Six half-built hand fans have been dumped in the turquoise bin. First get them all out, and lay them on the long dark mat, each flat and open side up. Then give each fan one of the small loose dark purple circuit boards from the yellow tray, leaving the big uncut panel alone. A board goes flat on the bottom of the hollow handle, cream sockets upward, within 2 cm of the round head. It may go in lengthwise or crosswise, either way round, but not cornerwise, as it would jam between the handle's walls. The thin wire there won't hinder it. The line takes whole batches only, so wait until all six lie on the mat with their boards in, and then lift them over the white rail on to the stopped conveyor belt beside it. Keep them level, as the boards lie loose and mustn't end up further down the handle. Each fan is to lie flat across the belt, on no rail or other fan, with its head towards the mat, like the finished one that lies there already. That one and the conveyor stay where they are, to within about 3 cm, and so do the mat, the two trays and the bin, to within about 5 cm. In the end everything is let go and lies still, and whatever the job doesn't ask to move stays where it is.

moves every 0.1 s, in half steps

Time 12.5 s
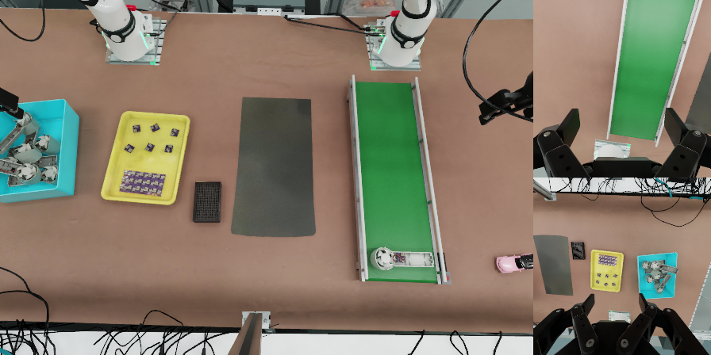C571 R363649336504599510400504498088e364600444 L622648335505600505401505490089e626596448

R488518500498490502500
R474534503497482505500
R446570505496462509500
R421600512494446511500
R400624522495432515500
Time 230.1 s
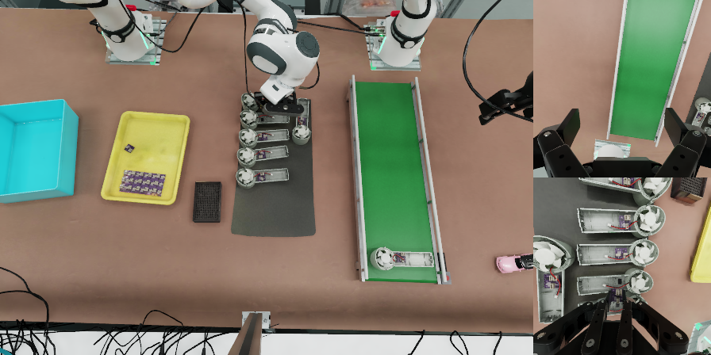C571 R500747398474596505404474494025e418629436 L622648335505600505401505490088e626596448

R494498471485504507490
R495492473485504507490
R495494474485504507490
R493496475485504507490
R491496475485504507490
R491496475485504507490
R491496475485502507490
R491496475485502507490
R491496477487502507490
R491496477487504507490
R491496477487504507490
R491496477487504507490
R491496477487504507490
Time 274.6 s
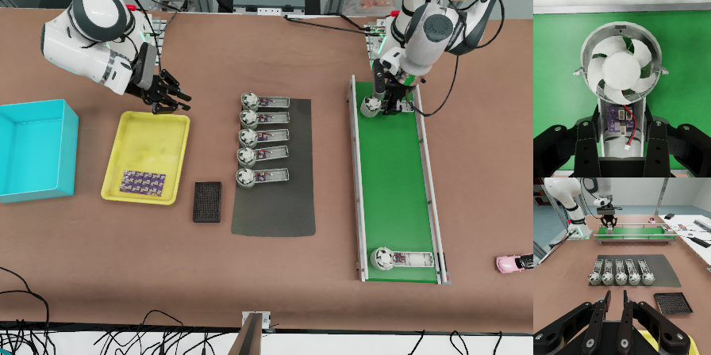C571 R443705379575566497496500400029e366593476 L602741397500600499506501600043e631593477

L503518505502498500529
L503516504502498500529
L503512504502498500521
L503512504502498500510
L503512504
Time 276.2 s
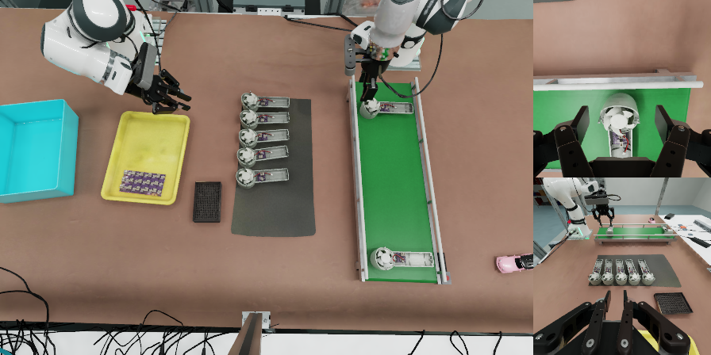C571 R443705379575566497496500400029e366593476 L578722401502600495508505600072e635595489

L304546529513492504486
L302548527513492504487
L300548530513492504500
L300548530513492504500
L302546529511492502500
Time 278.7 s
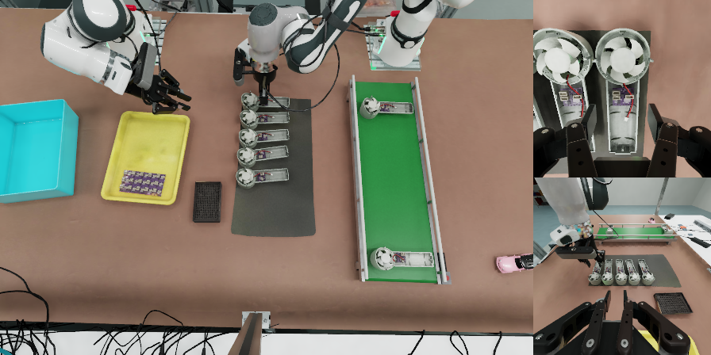C571 R443704379575566497496500400029e366593476 L498745411500600501504499600058e589609443

L496508503
L496508503
L496506503
L496506503
L498506502
hold
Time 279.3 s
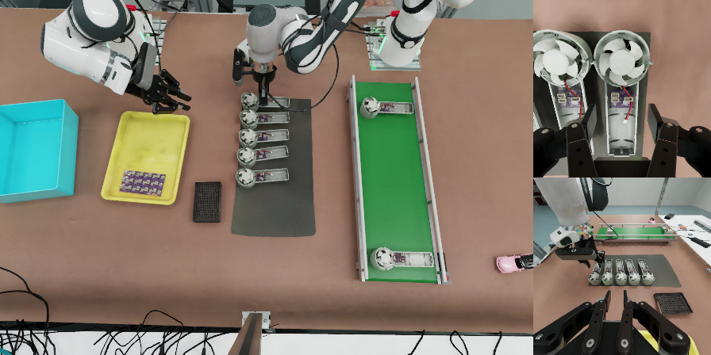C571 R443704379575566497496500400029e366593476 L498745412500600501504499600058e589609443

hold
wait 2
L500522498500502500500
L500542498
L498560498
L494570499
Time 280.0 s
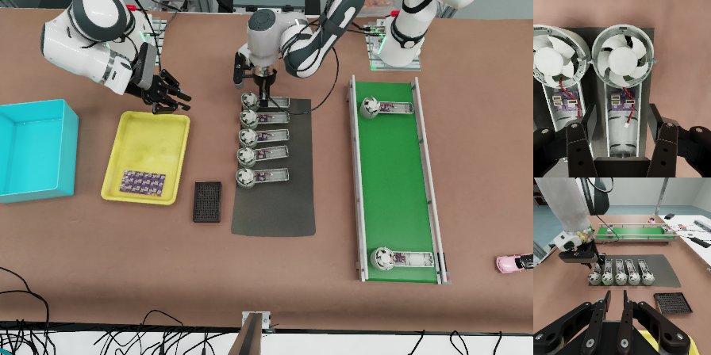C571 R443705379575566497496500400029e366593476 L499750411501600500504500600058e587611441

L492562502
L492546500
L492524500
L491508498
L493498497498500502460
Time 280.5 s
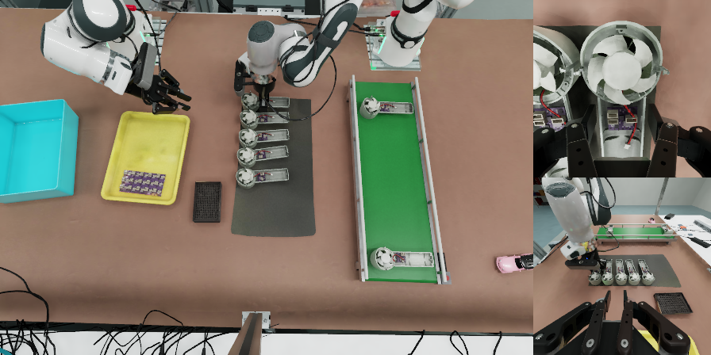C571 R443704379575566497496500400029e366593476 L498758412502600501505499600057e583615438

L496494499498500502460
L498496498498500502460
L498496500498500502460
L500496500498500502460
L498496500498500502460
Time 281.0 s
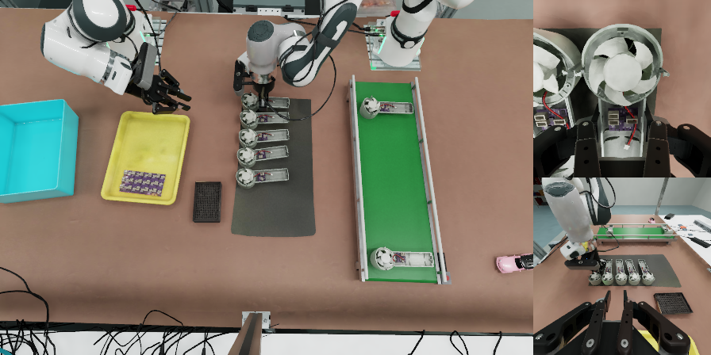C571 R443705379575566497496500400029e366593476 L498758411502600501505499600043e583615439

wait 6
L504498499
L504498501
L506498501
L507498503
L507498503
L507498503
L507498503
L507498503
L505498503
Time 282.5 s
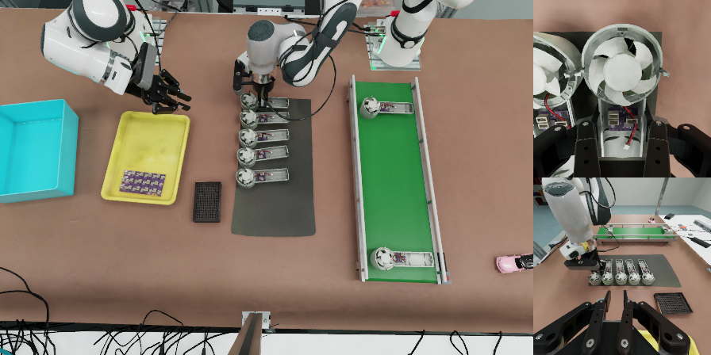C571 R443705379575566497496500400029e366593476 L497758411501600500505500600043e583615439

L504498501
L504496501
L504496501
L504496501
L504496501
L504496501
L504496501
L504496501
L504480501
L504464499
L502428500
L502396502
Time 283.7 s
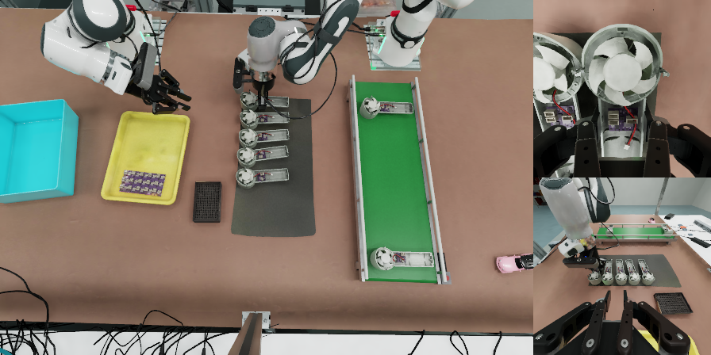C571 R443705379575566497496500400029e366593476 L497754411500600498505502600043e585613441

L524366499
L544346497
L587350485508500498490
L622360476508502500490
L654402463508502500490
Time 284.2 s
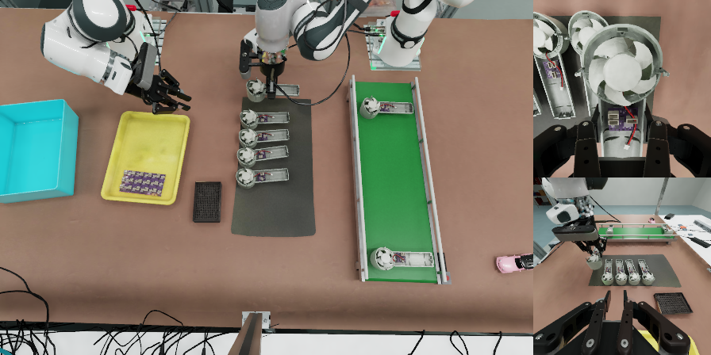C571 R443705379575566497496500400029e366593476 L507729405500600497503503600043e599602450

L673440457508504500490
L681472456508504500490
L679488454508504500490
L672492452507504503490
L663490447505504505490
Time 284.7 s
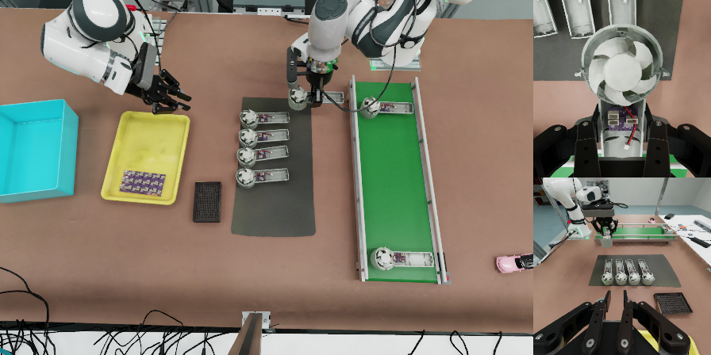C571 R443705379575566497496500400029e366593476 L542724393504600498504501600043e615595462

L659488446505504507490
L656486444504502507490
L656486444504502509490
L656486444504504509490
L658490454504504509490
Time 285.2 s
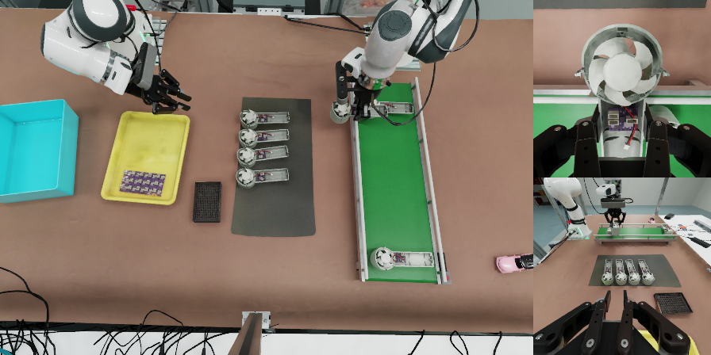C571 R443705379575566497496500400029e366593476 L575724381504600500504500600043e623593469

L660492464502504508490
L644510477502504508490
L632526486499504506490
L586550493499506504490
L548566497498506502490
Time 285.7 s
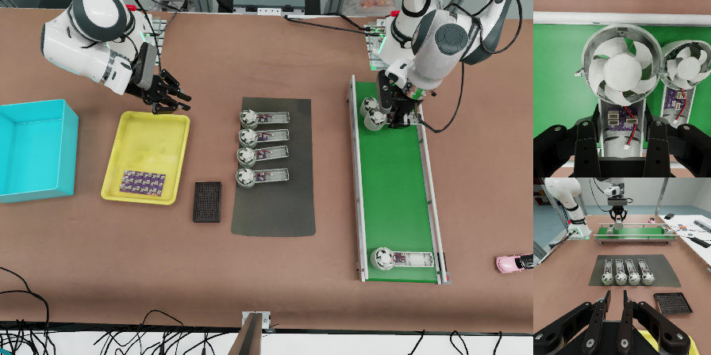C571 R443705379575566497496500400029e366593476 L601729378500600500502500600043e628593471

L515568495500508500490
L502566489502508500490
L499558484502506500490
L498550480502506500490
L498534480502506500490
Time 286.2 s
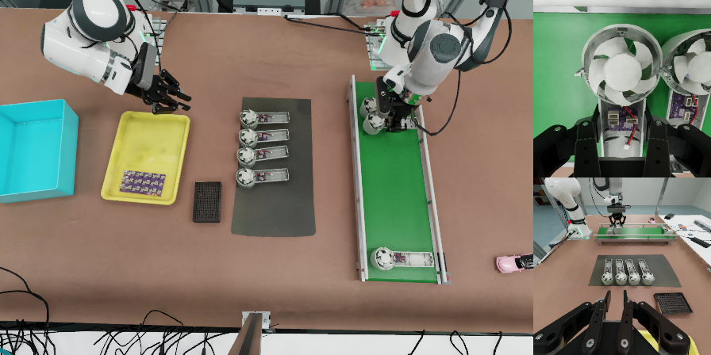C571 R443705379575566497496500400029e366593476 L602738379500600499503501600043e626593465

L498520482502506500490
L498510482502506500490
L498504482502506500490
L498502480502506500490
L498502480502506500490
L498502480502506500490
L498502480502506500490
L498502480502506500490
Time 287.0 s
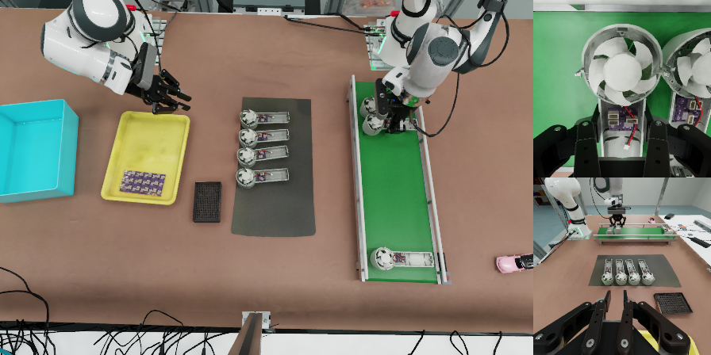C571 R443705379575566497496500400029e366593476 L602740379500600499504501600043e625593463

L498504482
L499506486
L500506492
L502504498
hold
